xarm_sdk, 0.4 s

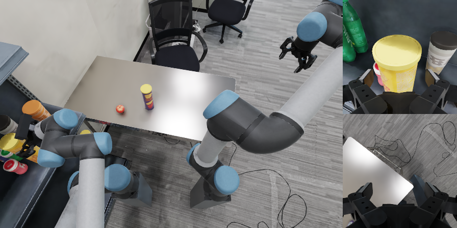R 452 -512 514, 0 0 -100, -88 -47 0, 85. L 96 614 402, -15 85 -50, 99 17 -1, 85. Camera -160 -2 1124, 49 1 -87, 2 -100 0
right.set_servo_cartesian([452.3, -512.4, 514.2, 179.9, 0.1, -61.8])
right.set_gripper_position(850)
left.set_servo_cartesian([96.0, 614.3, 401.7, -179.0, -60.0, 99.0])
left.set_gripper_position(847)

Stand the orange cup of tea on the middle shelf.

left.set_servo_cartesian([151.1, 576.6, 395.9, -179.2, -58.3, 97.0])
left.set_gripper_position(848)
